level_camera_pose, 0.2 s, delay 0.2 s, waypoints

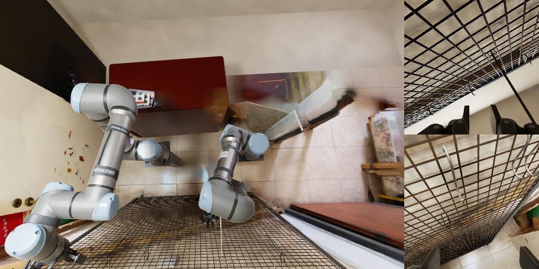R -481 806 -283, -17 89 -42, -94 -1 34, 88. L 40 1098 -251, -9 -83 -56, 84 -36 40, 27. Camera 2401, 0 98 20, 100 0 0
R380702179483589458406499534088 L510774187491417444584464540027

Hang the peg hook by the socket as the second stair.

L499778187485424437551439561026
